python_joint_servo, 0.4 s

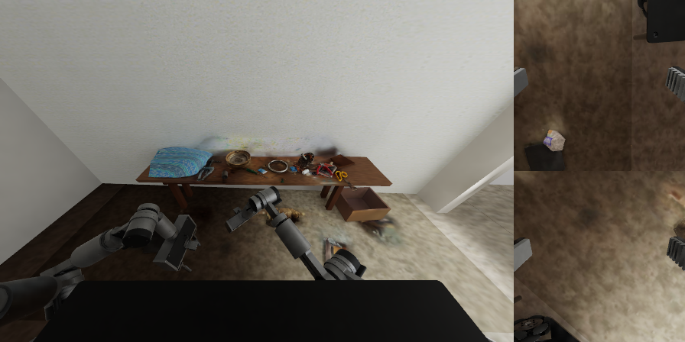R joints 140 -121 -110 -46 -1 78 -5, 531 96 95, 32 28 -90, 64 -76 0, 92. L joints -110 -63 149 -131 -38 107 20, 370 263 108, -2 -13 -99, -100 7 1, 92. Torso joints 400. Base. Camera 139 1 753, 77 0 -64, 0 -100 0
right.servo_j([2.451, -2.109, -1.912, -0.810, -0.010, 1.360, -0.084])
right.gripper.move(0.092)
left.servo_j([-1.926, -1.106, 2.592, -2.285, -0.660, 1.873, 0.348])
left.gripper.move(0.092)
torso.move(0.400)
base.move(0.000, 0.000, 0.000)

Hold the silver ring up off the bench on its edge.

right.servo_j([2.452, -2.108, -1.916, -0.810, -0.006, 1.361, -0.082])
base.move(0.014, -0.006, 0.000)
